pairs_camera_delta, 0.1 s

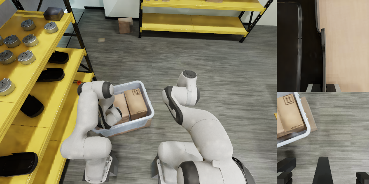R 253 65 972, -1 55 83, 100 5 -2, 78. L -268 234 1428, -11 45 88, 98 -12 18, 6. Camera 1559, 2 -55 -84

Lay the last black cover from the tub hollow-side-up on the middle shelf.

L: position x=+6 y=-51 z=-34 rotation rx=+1.8 ry=-0.5 rz=+0.8 grip=-6
